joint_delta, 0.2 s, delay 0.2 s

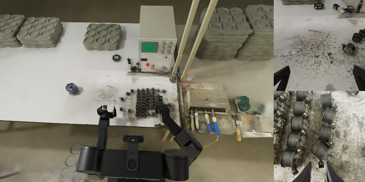R joints -25 28 43 -94 -34 -30 60, 487 -186 41, 57 9 -82, 15 -99 0, 21. L joints -3 -6 2 105 4 0 -31, 453 233 93, 95 1 -32, 0 -100 -2, 99. Camera -95 -35 1268, 51 3 -86, 3 -100 -1

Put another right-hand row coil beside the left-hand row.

R501499501510501500499479
